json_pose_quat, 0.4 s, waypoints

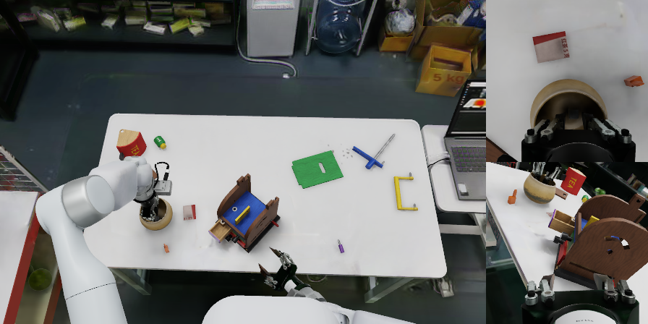R 371 -50 85, 69 52 -51, 73 -53 44, 61. L 511 322 30, -7 1 -100, -100 4 7, 26. Camera 48 -13 1338, 46 3 -89, 3 -100 -2
{"right": {"position": [0.371, -0.050, 0.085], "rotation": [0.025, -0.721, -0.486, -0.493], "gripper": 0.061}, "left": {"position": [0.511, 0.322, 0.030], "rotation": [0.023, 0.691, -0.722, -0.028], "gripper": 0.026}}

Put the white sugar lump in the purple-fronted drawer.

{"right": {"position": [0.370, -0.050, 0.085], "gripper": 0.062}, "left": {"position": [0.513, 0.320, 0.022], "rotation": [0.024, 0.690, -0.723, -0.026], "gripper": 0.025}}
